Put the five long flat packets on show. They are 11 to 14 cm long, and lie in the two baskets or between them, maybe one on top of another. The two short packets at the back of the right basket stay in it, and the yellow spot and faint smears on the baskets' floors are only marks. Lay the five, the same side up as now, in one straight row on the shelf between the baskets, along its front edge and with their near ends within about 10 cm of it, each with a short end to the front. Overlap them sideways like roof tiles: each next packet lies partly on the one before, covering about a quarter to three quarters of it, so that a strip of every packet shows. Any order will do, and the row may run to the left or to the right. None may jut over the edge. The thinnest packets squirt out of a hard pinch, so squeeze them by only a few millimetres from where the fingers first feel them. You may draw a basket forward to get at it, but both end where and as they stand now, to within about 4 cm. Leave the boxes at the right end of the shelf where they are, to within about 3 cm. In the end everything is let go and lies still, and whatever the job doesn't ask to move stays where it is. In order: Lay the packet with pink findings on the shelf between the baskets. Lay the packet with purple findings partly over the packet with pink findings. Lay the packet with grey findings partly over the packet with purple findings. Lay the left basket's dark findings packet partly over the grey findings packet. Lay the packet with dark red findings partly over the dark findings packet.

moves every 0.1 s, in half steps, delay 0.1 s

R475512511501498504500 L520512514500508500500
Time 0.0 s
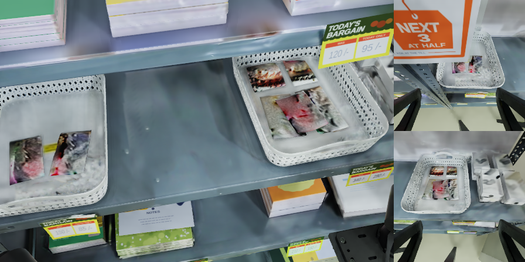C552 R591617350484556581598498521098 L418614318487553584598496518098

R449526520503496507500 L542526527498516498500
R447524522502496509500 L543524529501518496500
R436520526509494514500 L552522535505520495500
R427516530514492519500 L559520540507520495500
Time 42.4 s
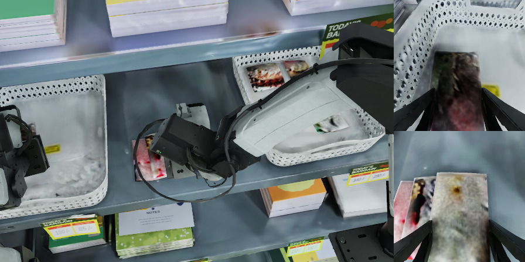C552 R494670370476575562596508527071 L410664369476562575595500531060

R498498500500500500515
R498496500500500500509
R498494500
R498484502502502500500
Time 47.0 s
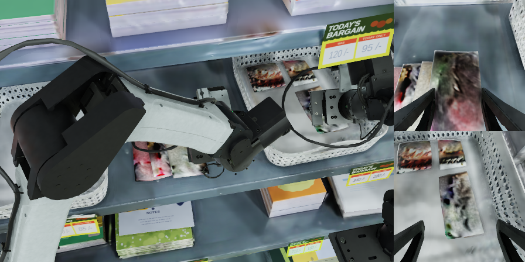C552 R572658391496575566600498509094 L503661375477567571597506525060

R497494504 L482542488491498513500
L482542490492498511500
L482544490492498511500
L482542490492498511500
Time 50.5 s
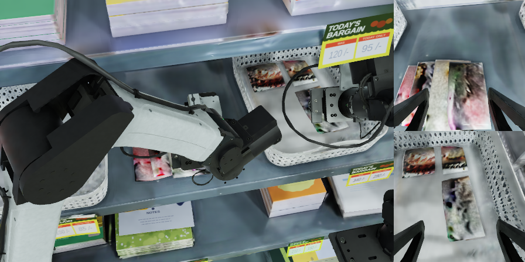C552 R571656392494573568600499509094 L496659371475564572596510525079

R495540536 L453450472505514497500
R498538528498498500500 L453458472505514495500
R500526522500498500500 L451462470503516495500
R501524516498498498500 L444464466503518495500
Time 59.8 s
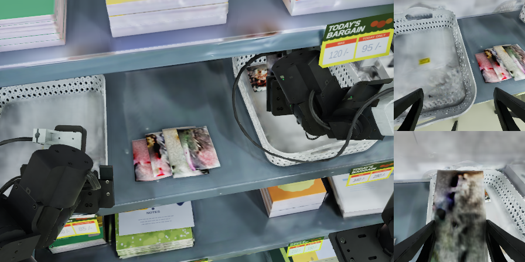C552 R543638390498546589600495505064 L449644344502559581600500498092

R479490473510522500500
R458490467510514502500
R473498474506512499500
R475508474498506498500
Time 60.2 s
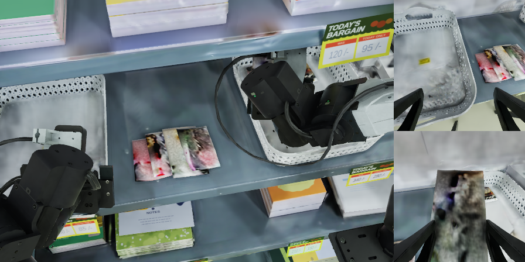C552 R534635386499541591600501500064 L449644344502559581600500498092

R467518473491498494500
R448522465487490495500
R463524472487490491500
R460536474483490493500
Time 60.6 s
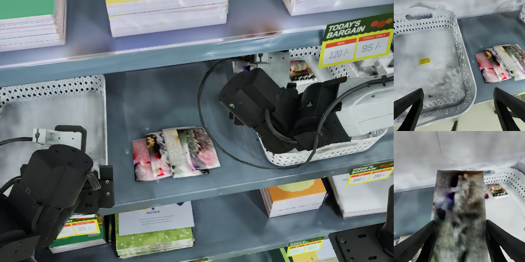C552 R525634382494543590600505504064 L449644344502559581600500498092

R452546474477490493500
R433552468472486496500
R453544472476488495500
R468564475473490493500
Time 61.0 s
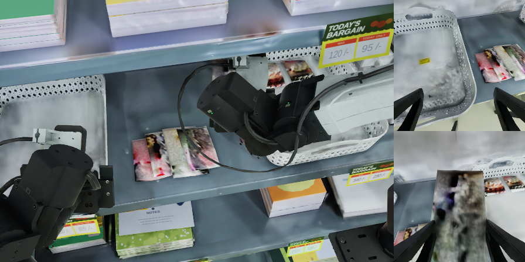C552 R515637378486550586599509510064 L449644344502559581600500498092

R478584479469490490500
R471602480465490489500
R485610485465488489500
R494602491467490493500
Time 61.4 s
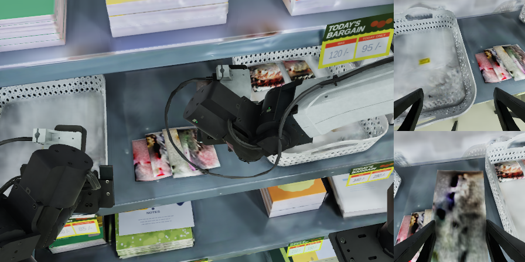C552 R509647375482561577598509516064 L449644344502559581600500498092

R504588499472492496500
R514586501475492493500
R519580496480492488500
R520574492484492487500
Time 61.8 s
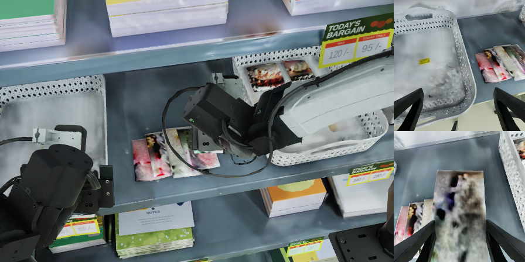C552 R507655375477569568597515517064 L449644344502559581600500498092

R520566492489494485500
R524564493491496486500
R527558495491496484500
R529556496493498484500
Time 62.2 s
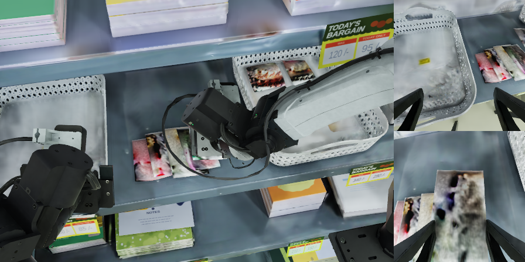C552 R505660375475572565597516519064 L449644344502559581600500498092

R529556496493498484500
R531558496493498484500
R531558496493498482500
R531550496493498482500
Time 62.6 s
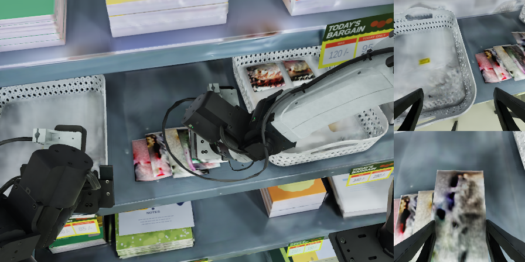C552 R505663375475573563597517519064 L449644344502559581600500498092

R531544496495498483500
R531538496495498485500
R531538496495498485500
R533538496495498483500
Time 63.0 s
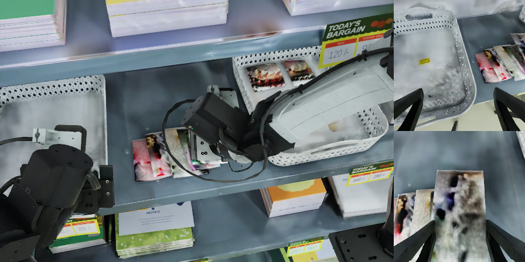C552 R505664375475574563597517519064 L449644344502559581600500498092

R533538496495498483500
R529534496497498485500
R519522496498500489500
R509510496
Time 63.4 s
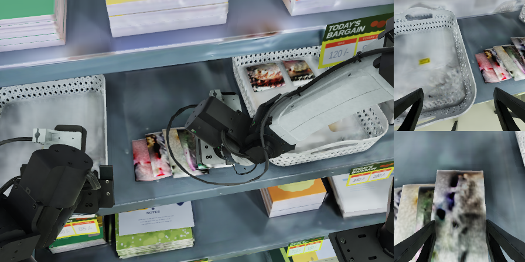C552 R508668375479576562597512519064 L449644344502559581600500498092

R504502499
hold
hold
R502500498500500498516
R502500498500500498516
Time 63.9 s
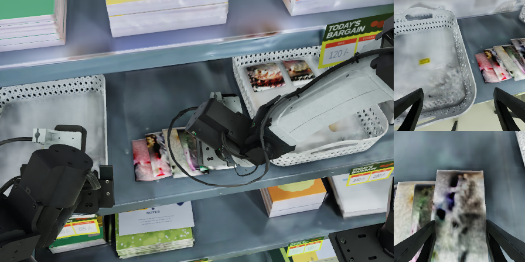C552 R509669374479576561597511519067 L449644344502559581600500498092

R502498498500500498510
R502496500
R502484500502500500500
R500472502506500501500
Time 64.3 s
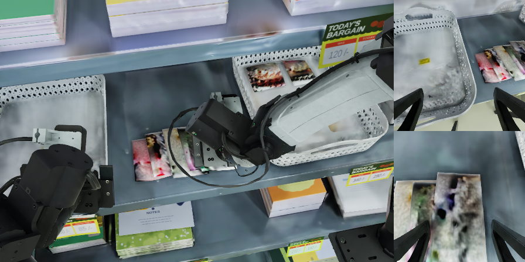C552 R509669374480577561598510519080 L449644344502559581600500498092

R498448502512502500500
R497424505519502498500
R483406482523502498505
R469396461525504499505
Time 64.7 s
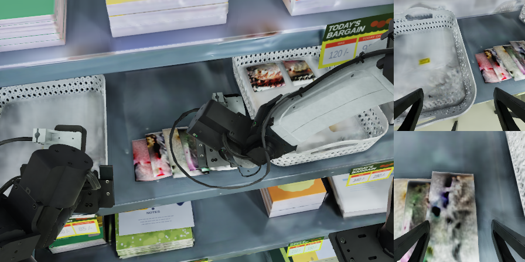C552 R511667373484576563598504519081 L449644344502559581600500498092

R466408444522504500508
R478426447518510502506
R494440460516512503500
R498448471513514505500
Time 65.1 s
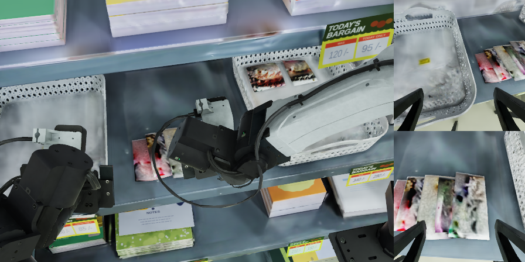C552 R505658364484571568597499524090 L449644344502559581600500498092

R496454477511512506505
R492458480511510506505
R491462484509510506500
R491468486509508506500
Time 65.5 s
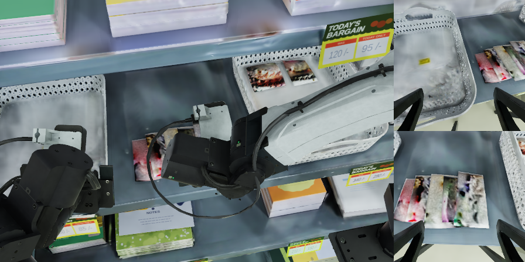C552 R504654359485568571597498522094 L449644344502559581600500498092

R492474488507508505500
R492478488507508504500
R493480486507506504500
R490478488507506505500
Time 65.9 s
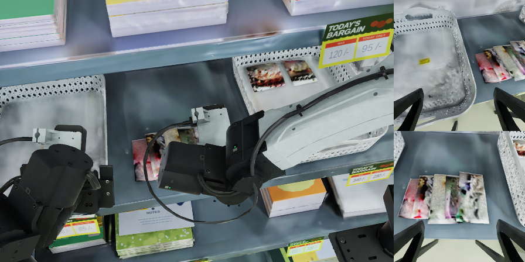C552 R504652356486567573598498521094 L449644344502559581600500498092

R493480495505506505500
R494480501505506505500
R493482503505506505500
R493484503505506505500
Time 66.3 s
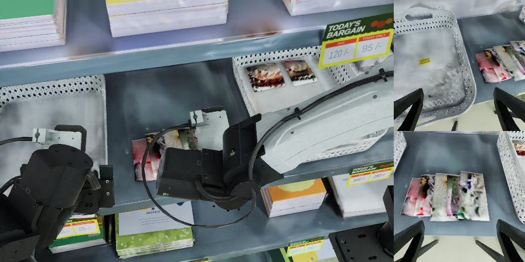C552 R503651355486567573598498521094 L449644344502559581600500498092

R493484503505504505500
R491484502505504505500
R494486501505504505500
R496490501
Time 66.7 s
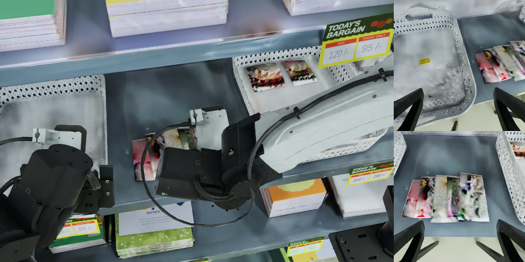C552 R503650355486566574598498519094 L449644344502559581600500498092

hold
hold
hold
hold
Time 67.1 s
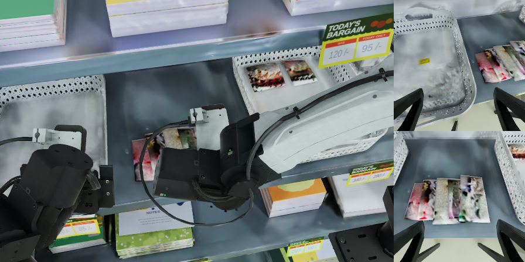C552 R503649355487565575598499518094 L449644344502559581600500498092

hold
hold
hold
hold
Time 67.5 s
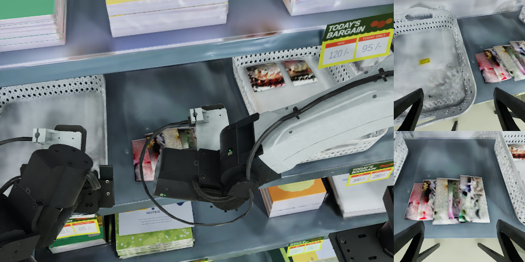C552 R503649355487565575598499518094 L449644344502559581600500498092

hold
hold
hold
hold
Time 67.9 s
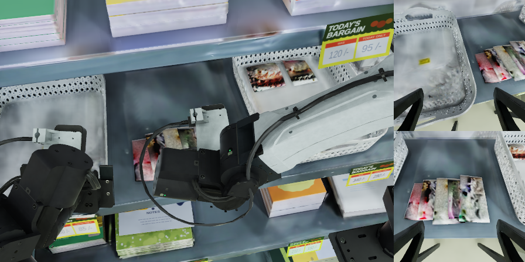C552 R503649355487565575598499518094 L449644344502559581600500498092

hold
hold
hold
hold
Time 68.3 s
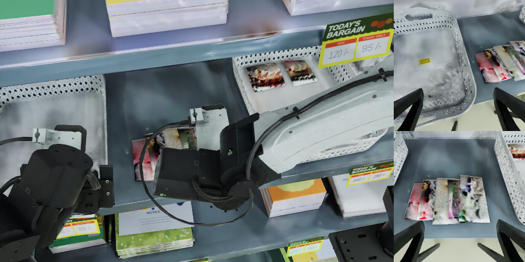C552 R503649355487565575598499518094 L449644344502559581600500498092

done
